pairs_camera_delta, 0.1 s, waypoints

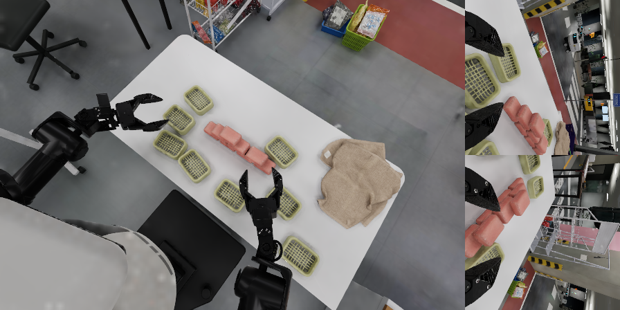R 91 46 711, -1 -84 55, 98 -11 -15, 79. L -249 -169 792, 87 -25 42, 34 93 -15, 80. Camera 839, -1 -29 -96

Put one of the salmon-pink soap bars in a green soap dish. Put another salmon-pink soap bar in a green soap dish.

R: position x=+5 y=-17 z=+5 rotation rx=-6.0 ry=-0.9 rz=-10.1 grip=-1 | L: position x=+53 y=+15 z=-11 rotation rx=-0.5 ry=-2.5 rz=+12.7 grip=-1
